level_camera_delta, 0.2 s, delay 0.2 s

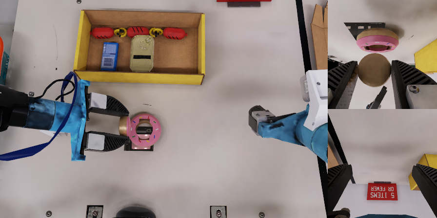R 237 548 149, -3 85 53, -100 0 -6, 95. L -96 615 133, 79 61 1, 0 -1 100, 45. Camera 834, -1 96 27, 100 1 0

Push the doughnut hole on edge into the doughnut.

R499498503501500500501 L540514501499502496455
